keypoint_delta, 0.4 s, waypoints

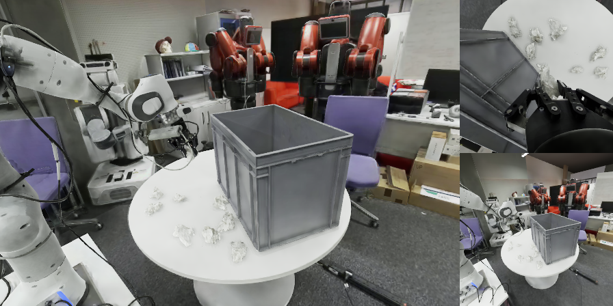R -195 394 878, 26 96 14, -92 20 34, 41. Camera 742, -3 41 91, 100 7 0

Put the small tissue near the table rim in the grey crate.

R606369496492491533569477513
